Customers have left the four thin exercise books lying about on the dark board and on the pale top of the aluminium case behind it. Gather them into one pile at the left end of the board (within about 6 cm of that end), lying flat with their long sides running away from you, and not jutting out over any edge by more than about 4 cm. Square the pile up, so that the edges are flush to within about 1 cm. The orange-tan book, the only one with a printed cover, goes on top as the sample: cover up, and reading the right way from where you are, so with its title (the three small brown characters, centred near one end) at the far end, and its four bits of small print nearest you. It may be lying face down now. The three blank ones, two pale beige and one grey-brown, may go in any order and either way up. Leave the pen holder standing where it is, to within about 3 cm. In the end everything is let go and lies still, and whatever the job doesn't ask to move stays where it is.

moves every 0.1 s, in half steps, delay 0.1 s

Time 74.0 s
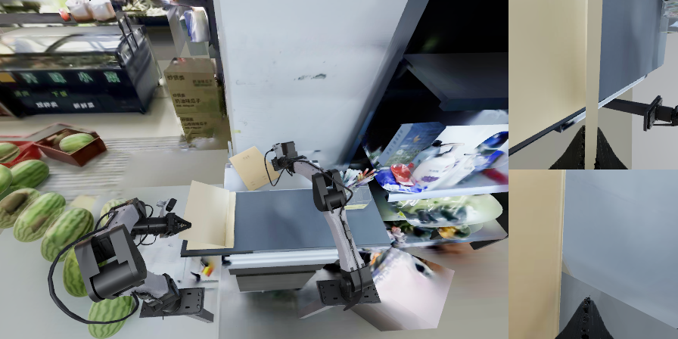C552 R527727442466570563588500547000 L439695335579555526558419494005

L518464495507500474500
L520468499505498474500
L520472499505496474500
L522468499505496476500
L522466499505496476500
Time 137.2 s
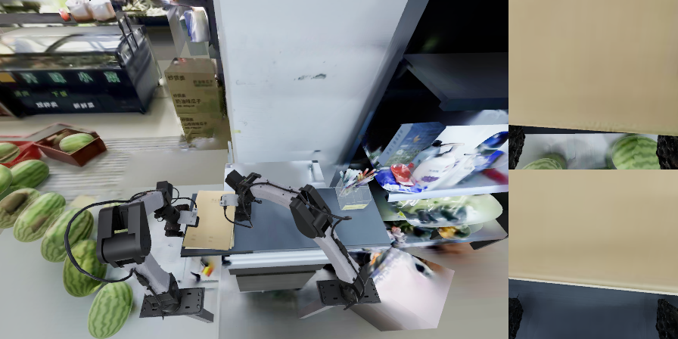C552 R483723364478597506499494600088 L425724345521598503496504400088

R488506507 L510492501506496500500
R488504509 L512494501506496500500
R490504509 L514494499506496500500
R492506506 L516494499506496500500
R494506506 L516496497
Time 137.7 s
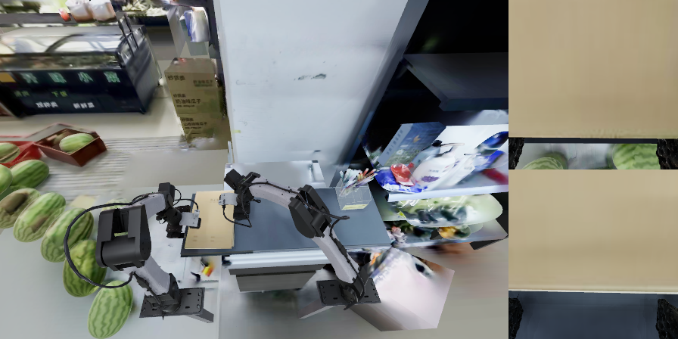C552 R481723365477597506499493600088 L427724344520598505496506400088

R494506508 L516496499
R494506508 L518498497
R498506506 L516498499
R500506504 L514498499
R502506504 L514498499502500494500
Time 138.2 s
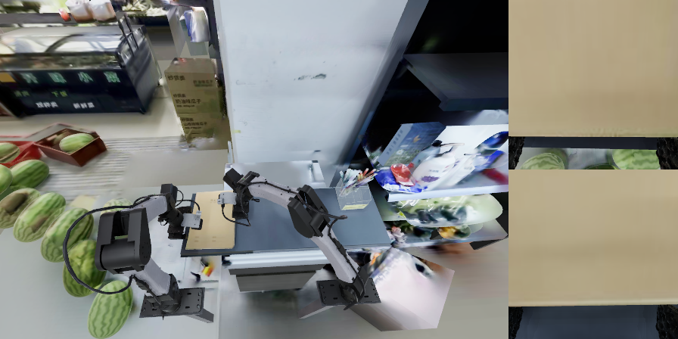C552 R480723366477597507499493600088 L428724343518598506497507400088

R500506504 L514498499502500494500
R500506504 L514498499502500494500
R500506504 L514498499502500494500
R500506504 L514498499502500494500
R500506504 L514498499502500494500
R500506504 L514498499502500494500
R500506504 L514498501500500494500
R500506504 L514498501500500494500
R500506502 L514498501500500494500
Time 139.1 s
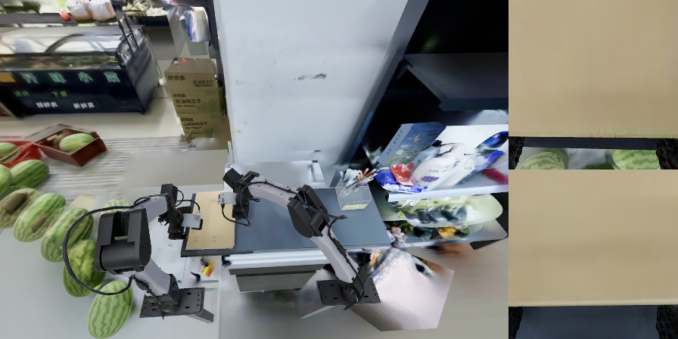C552 R480723366477597507499493600088 L428724343518598507497507400088

R500506502 L514498501502500492500
R500506502 L512498501502502492500
R500506502 L512498501502502492500
R500506502 L512498501502502492500
R500506502 L514498501502502492500
R500506502 L512498501502502492500
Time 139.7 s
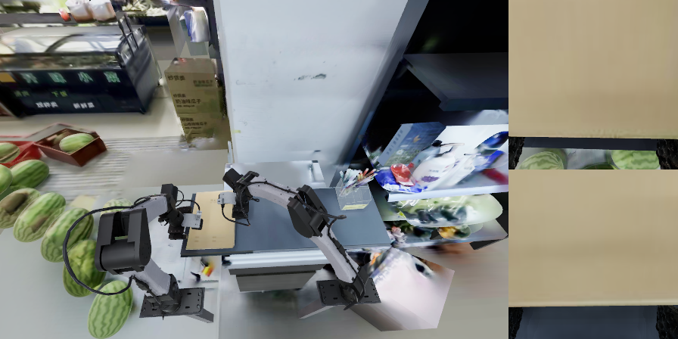C552 R480723366477597506499493600088 L428724343518598506498507400088

R500506502 L512498501502502492500
R500506502 L514498501502502492500
R500506502 L514498501502502492500
R500506502 L512498501502502492500
R510500501 L502496500502502492500
R520494501 L490492501502502492500
R530472500 L480484499502500492500
R540450498 L472476499502502494500
R556414499500504500500 L464442498
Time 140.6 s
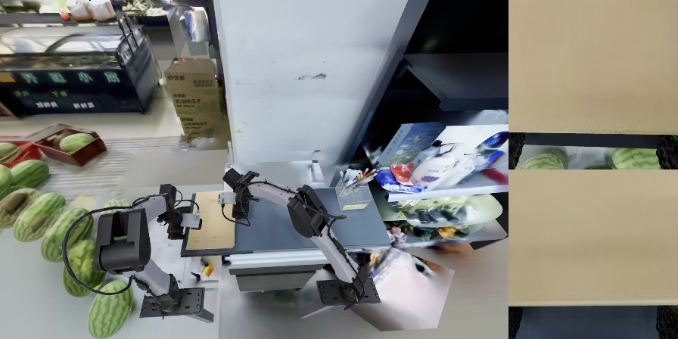C552 R480723366477597506499494600088 L427724343519598507498507400088

R566376500500510502500 L462408500
R584350498502522504500 L468388510506490496500
R566368492502520506500 L480412507504490496500
R579376486502530506500 L490424497500480492500
R581400482498534504500 L494438492495472490500
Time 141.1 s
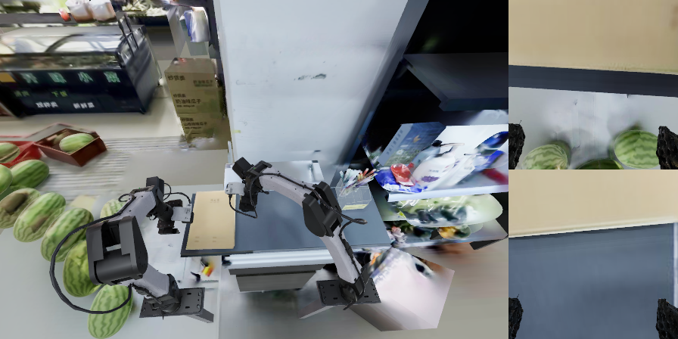C552 R490708369476597509509493599088 L422712344519598510501510401088

R595408477496538502500 L492432500499464490500
R593402481500538504500 L490430509504460492500
R569416482502528504500 L492444508504470494500
R569420478502528506500 L492446508504468494500
R575424476500528506500 L492444508506466494500
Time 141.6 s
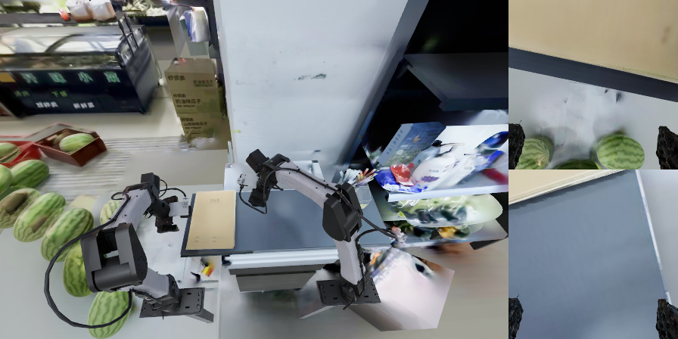C552 R502696368476596513529494596088 L422705344521597512517508402088

R593422473500534506500 L491434511508462494500
R577424480502528506500 L491440511508468494500
R577424476504528508500 L491440513508468494500
R580430470502528506500 L491442511506466494500
R594432465500532506500 L491434511508462494500
